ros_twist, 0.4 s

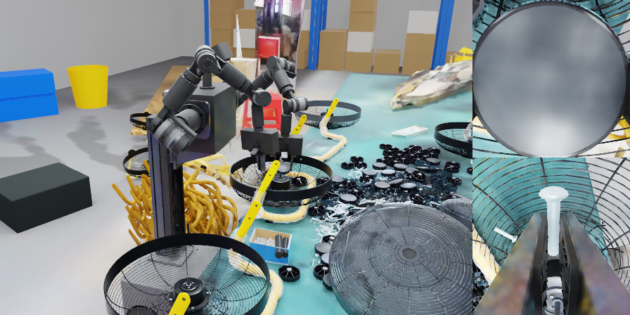R 356 -137 184, 9 0 -100, -93 37 -9, 5. L 393 118 97, -5 9 -100, -97 -25 2, 65. Base. Head 0 60. Camera 786 -1783 849, -29 89 -34, 95 31 0

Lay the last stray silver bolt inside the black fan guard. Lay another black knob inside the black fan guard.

right_twist: {linear: {x: 0.005, y: 0.019, z: -0.012}, angular: {x: 0.00, y: 0.07, z: -0.01}}
right_gripper: {position: 0.000}
left_twist: {linear: {x: -0.014, y: -0.005, z: -0.029}, angular: {x: 0.00, y: -0.02, z: 0.00}}
left_gripper: {position: 0.024}
cmd_vel: {linear: {x: 0.000, y: 0.000}, angular: {z: 0.000}}
head: {pan: 0.00, tilt: 0.00}
